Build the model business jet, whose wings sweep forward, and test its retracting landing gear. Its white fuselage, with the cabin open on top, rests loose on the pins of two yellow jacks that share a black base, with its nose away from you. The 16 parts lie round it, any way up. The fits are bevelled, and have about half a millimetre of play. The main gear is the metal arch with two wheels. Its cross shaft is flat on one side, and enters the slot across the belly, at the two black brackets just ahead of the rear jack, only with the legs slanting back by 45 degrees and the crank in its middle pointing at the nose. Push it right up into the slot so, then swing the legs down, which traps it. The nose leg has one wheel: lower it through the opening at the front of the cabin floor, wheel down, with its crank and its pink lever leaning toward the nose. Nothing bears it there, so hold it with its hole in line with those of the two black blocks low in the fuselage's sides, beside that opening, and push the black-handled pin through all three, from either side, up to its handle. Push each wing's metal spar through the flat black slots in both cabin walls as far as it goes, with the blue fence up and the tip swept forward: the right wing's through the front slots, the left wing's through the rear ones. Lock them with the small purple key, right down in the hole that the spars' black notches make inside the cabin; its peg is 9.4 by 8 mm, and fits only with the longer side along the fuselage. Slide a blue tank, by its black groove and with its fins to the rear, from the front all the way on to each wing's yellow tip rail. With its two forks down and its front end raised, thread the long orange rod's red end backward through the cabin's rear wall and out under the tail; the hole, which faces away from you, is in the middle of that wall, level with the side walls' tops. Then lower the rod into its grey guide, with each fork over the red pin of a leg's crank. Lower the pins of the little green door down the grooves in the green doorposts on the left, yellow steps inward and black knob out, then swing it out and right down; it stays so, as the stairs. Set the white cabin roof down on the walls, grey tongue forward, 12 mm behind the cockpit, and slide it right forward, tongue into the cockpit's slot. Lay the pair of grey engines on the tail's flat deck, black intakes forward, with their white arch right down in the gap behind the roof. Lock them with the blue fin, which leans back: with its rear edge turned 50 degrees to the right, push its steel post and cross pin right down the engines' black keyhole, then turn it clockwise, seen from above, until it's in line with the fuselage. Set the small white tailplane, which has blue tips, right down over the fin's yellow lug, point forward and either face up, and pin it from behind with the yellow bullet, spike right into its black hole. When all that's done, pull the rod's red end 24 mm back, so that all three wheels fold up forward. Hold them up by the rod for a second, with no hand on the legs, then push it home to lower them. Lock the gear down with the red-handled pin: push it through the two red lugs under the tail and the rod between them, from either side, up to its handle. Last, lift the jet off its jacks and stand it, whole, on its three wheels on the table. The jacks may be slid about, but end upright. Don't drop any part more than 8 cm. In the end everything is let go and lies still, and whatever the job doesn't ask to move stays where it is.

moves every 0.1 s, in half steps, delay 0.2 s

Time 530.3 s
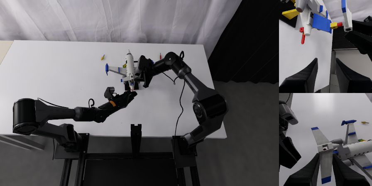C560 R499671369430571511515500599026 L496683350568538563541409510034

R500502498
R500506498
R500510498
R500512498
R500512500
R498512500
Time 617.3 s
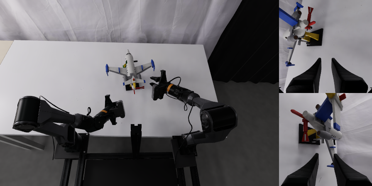C560 R523687381442543569505417556031 L474701346534561571520569431020

R526468574484546512511
R525466570481548515507
R523468560479548517510
R521468555480546519507
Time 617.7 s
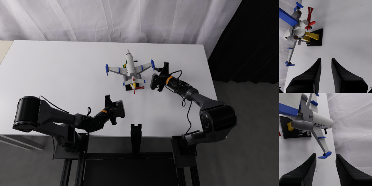C560 R527680391458546578523422558044 L474701346534561571520569431020

R519470545480544519511
R515472537478544522508
R511472528477542524510
R507474521477542526507
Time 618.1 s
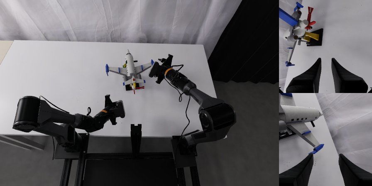C560 R531674398474550583545431556057 L474701346534561571520569431020

R501476514476540526510
R498478509476538526507
R490478494474536527505
R481482482472534527500
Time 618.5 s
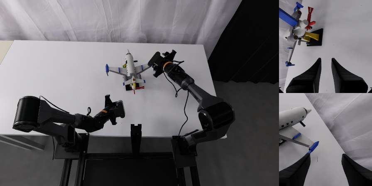C560 R532669400484556582564443551067 L474701346534561571520569431020

R473484474470532528500
R470486470468530528500
R464492472468530528500
R461496474468530528500
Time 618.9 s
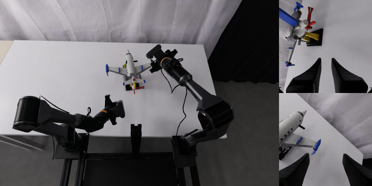C560 R530665397491565575580460544068 L474701346534561571520569431020

R452502481467530526500
R447506484467530526500
R431520496469528524500
R421534507472526521500
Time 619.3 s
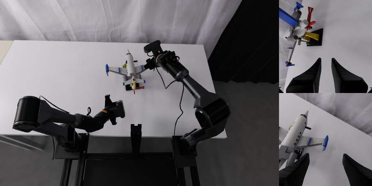C560 R522664393492577564593483532068 L474701346534561571520569431020

R431536511478520518500
R434546516484514512500
R433550520487510507500
R428558526491508504500
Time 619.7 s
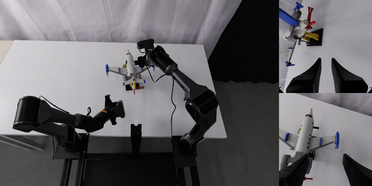C560 R512669395493583556597494522068 L474701346534561571520569431020

R443546518493504504500
R446546515495504503500
R448544515496504501500
R446544517
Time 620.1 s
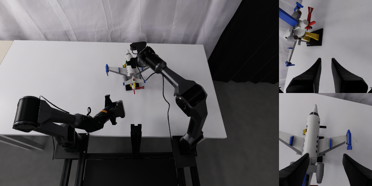C560 R503678398493585552598497517068 L474701346534561571520569431020

R452540516498502500500
R462530513
R467524510500500502500
R471520509
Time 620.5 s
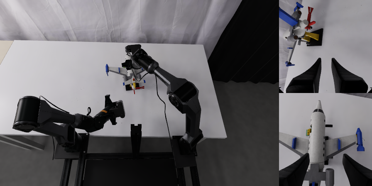C560 R497684399494586550599498515068 L474701346534561571520569431020

R473518508
R474514510502498501500
R473512508
R475512508
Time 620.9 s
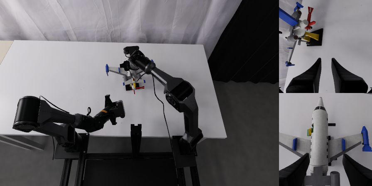C560 R496687399495587549599498513068 L474701346534561571520569431020

R475514508502498501500
R478510509
R481506509
R485502508
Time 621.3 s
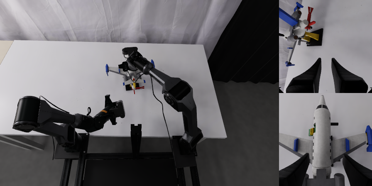C560 R494689400495587549599499512068 L474701346534561571520569431020

R485500506
R487500505
R487500507
R489500505
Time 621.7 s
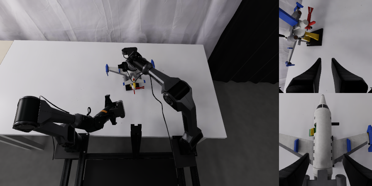C560 R493689400494587549599499513068 L474701346534561571520569431020

R493500504
hold
hold
hold
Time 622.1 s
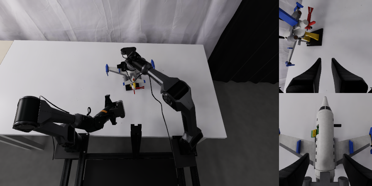C560 R492689401494586550599499514068 L474701346534561571520569431020

hold
R499514504
R500528508
R498536509
R499538506
R503534505
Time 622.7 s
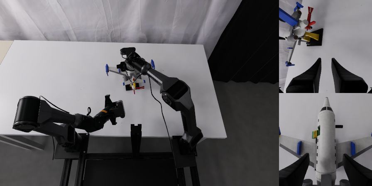C560 R490692402493586551599499515068 L474701346534561571520569431020

R505524503
R507522502
R507520504
R507524504
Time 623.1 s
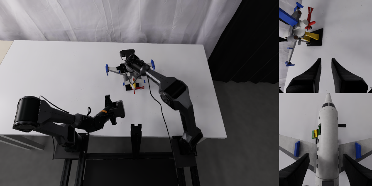C560 R490695402493586551599499516068 L474701346534561571520569431020

R508524506
R510524506
R509518504
R511512502
